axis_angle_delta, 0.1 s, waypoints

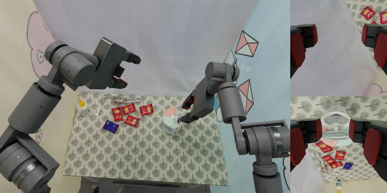R 516 -196 230, 4 23 -97, -99 14 -1, 70. L 574 115 535, 50 -29 -82, -65 50 -57, 106. Camera 37 11 1261, 49 3 -87, 6 -100 0

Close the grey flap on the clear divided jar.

right position: 0.1 1.4 -0.1; rotation: -0.45 0.51 0.74 0.4; gripper: 5.3
left position: -0.2 -0.4 0.1; rotation: -0.49 -0.83 -0.26 0.1
